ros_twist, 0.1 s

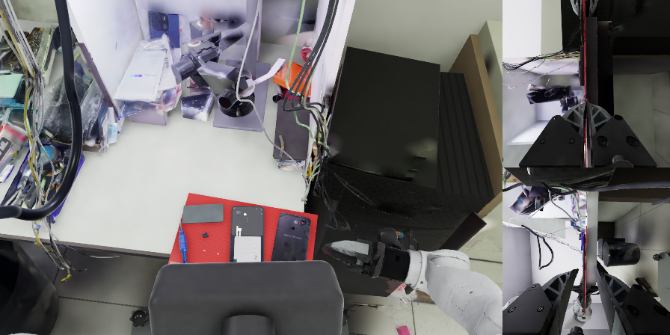R 338 -192 2, 26 96 -1, 0 -1 -100, 32. L 273 57 1, 93 -38 0, 0 0 -100, 2. Camera -3 1 872, 53 -3 -85, -2 -100 2

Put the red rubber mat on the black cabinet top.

right_twist: {linear: {x: 0.004, y: 0.005, z: 0.004}, angular: {x: 0.00, y: 0.00, z: 0.00}}
right_gripper: {position: 0.031}
left_twist: {linear: {x: 0.000, y: 0.000, z: 0.000}, angular: {x: 0.00, y: 0.00, z: 0.00}}
left_gripper: {position: 0.000}
